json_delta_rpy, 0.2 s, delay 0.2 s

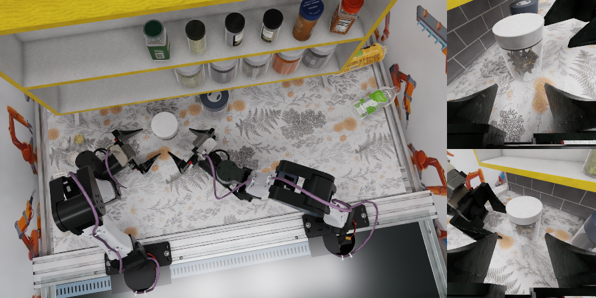R 309 116 99, 76 65 2, 65 -76 -7, 92. L 342 224 37, 46 -89 -7, -88 -45 -14, 94. Camera 36 42 1130, 22 -4 -98, -18 -98 0

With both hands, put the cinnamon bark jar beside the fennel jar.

{"right": {"grip": 0.96}}
